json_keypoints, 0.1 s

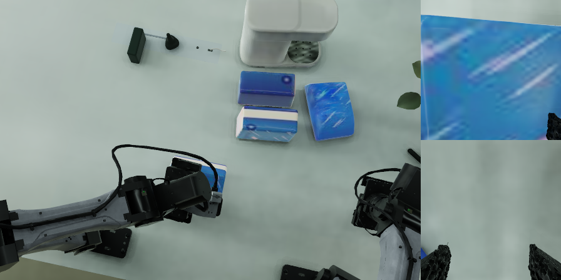R 218 -325 68, 26 4 -96, -96 3 -26, 63. L 160 66 75, 35 -25 -90, -93 -1 -36, 87. Camera 57 -2 1072, 21 5 -98, 22 -98 0
{"right": {"points": [186.0, -329.7, 183.4, 257.7, -326.5, 78.7, 177.7, -324.3, 56.8]}, "left": {"points": [118.3, 95.2, 183.8, 110.1, 65.2, 56.0, 210.3, 66.3, 94.5]}}

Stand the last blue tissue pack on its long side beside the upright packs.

{"right": {"points": [185.9, -329.7, 183.4, 257.2, -326.6, 78.5, 177.8, -324.5, 56.8]}, "left": {"points": [101.0, 104.0, 181.4, 114.1, 78.8, 53.3, 206.6, 85.6, 105.6]}}
